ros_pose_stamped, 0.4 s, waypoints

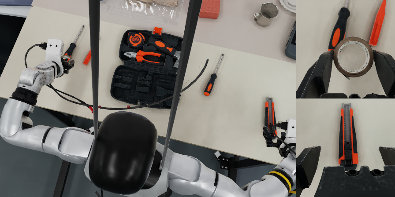R 218 -431 67, 67 11 -73, 15 -99 0, 81. L 282 319 78, 61 4 -79, 10 -100 2, 46. Camera -43 -55 991, 27 7 -96, 23 -97 0
right_pose: {position: {x: 0.2179, y: -0.4309, z: 0.0670}, orientation: {x: -0.928, y: -0.070, z: -0.365, w: 0.030}}
right_gripper: {position: 0.0810}
left_pose: {position: {x: 0.2821, y: 0.3190, z: 0.0779}, orientation: {x: -0.946, y: -0.049, z: -0.321, w: 0.004}}
left_gripper: {position: 0.0465}

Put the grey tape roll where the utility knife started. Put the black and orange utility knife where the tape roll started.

right_pose: {position: {x: 0.2167, y: -0.4313, z: 0.0893}, orientation: {x: -0.921, y: -0.071, z: -0.381, w: 0.034}}
right_gripper: {position: 0.0815}
left_pose: {position: {x: 0.2697, y: 0.3941, z: 0.0755}, orientation: {x: -0.934, y: -0.158, z: -0.315, w: 0.050}}
left_gripper: {position: 0.0326}
